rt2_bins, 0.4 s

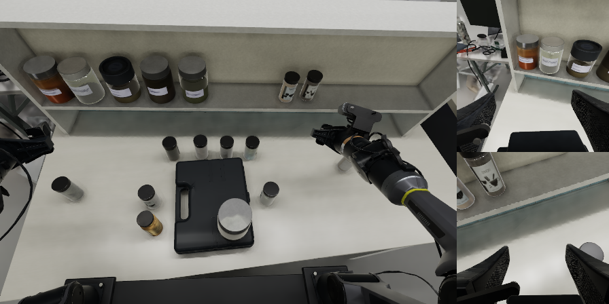R 367 -354 182, 72 -18 -67, -31 -95 -8, 69. L 298 375 309, 88 22 -41, 25 -97 1, 97. Camera 14 -21 694, 51 -5 -86, -5 -100 3

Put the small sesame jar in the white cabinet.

0 103 100 102 124 124 122 76 128 128 128 128 128 128 8
